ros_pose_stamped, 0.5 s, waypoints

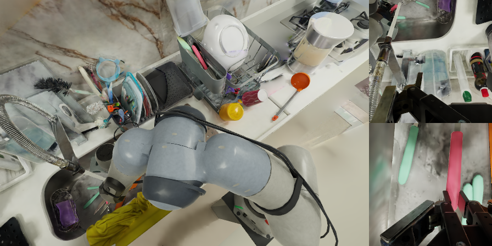R 480 138 69, 10 18 -98, -96 -24 -15, 17. L 346 352 594, 48 2 -88, 2 100 3, 88. Camera 131 -47 1014, 36 -26 -90, -58 -81 0
right_pose: {position: {x: 0.4796, y: 0.1378, z: 0.0692}, orientation: {x: -0.788, y: 0.606, z: 0.014, w: 0.103}}
right_gripper: {position: 0.0174}
left_pose: {position: {x: 0.3457, y: 0.3520, z: 0.5944}, orientation: {x: 0.013, y: 0.968, z: 0.012, w: 0.249}}
left_gripper: {position: 0.0875}

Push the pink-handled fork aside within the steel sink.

right_pose: {position: {x: 0.4994, y: 0.1478, z: 0.0414}, orientation: {x: -0.775, y: 0.622, z: 0.035, w: 0.106}}
right_gripper: {position: 0.0003}
left_gripper: {position: 0.0877}
